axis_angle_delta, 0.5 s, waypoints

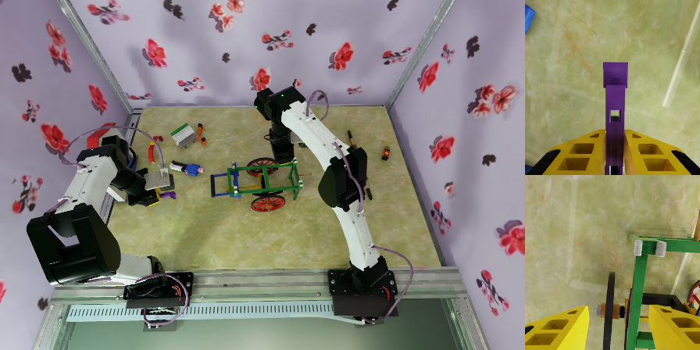R 386 -73 144, 5 -6 -100, -98 -20 -4, 44. L 250 328 113, 8 -24 -97, -96 -27 -1, 12. Camera -106 -5 847, 50 -1 -86, -1 -100 0

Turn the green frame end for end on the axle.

right position: -1.4 -0.7 -2.8; rotation: -0.97 0.09 -0.23 7.0; gripper: 5.2
left position: 0.0 0.0 0.0; rotation: 0.21 -0.98 -0.04 0.1; gripper: 0.0
